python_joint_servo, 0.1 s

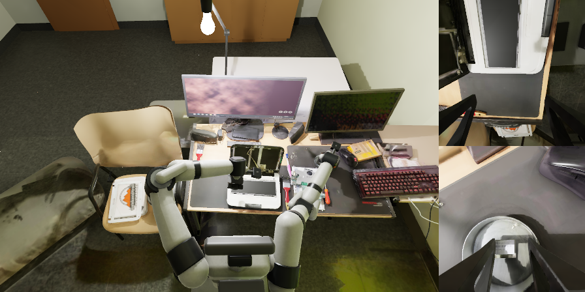R joints -27 17 36 -70 -4 67 -14, 533 -543 17, 49 -27 -83, -51 -86 -3, 41. L joints -100 25 -84 -110 47 62 -41, 359 -24 167, 8 -1 -100, -99 9 -8, 84. Camera -130 43 1156, 57 0 -82, -2 -100 -1
right.servo_j([-0.480, 0.298, 0.627, -1.224, -0.062, 1.178, -0.240])
right.gripper.move(0.041)
left.servo_j([-1.738, 0.436, -1.467, -1.922, 0.819, 1.090, -0.714])
left.gripper.move(0.084)

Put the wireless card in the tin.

right.servo_j([-0.483, 0.312, 0.627, -1.211, -0.061, 1.170, -0.248])
